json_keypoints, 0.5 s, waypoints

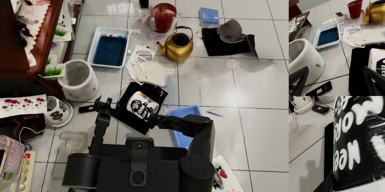R 404 -4 87, 30 77 -56, 78 -54 -32, 15. L 444 210 300, 93 -4 -36, -15 -95 -29, 99. Camera -50 -24 1438, 42 2 -91, 4 -100 0
{"right": {"points": [367.5, -96.1, 154.9, 390.0, 5.6, 92.7, 417.3, -13.3, 81.6]}, "left": {"points": [331.9, 214.9, 342.9, 434.9, 153.6, 283.0, 453.1, 266.3, 317.5]}}

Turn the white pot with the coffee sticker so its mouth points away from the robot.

{"right": {"points": [367.1, -134.6, 155.1, 360.6, -33.4, 90.0, 379.5, -38.4, 83.7]}}
